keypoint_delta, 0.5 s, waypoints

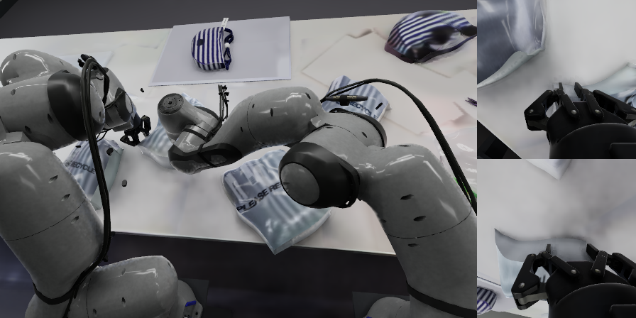R -289 798 531, -15 97 17, -69 2 -73, 89. L -493 802 615, -2 100 -1, 54 2 84, 37. Camera 838, -11 84 53, 99 13 0

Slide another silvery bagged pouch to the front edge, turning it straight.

R486491439485505489525501469 L497495379495499504517501502
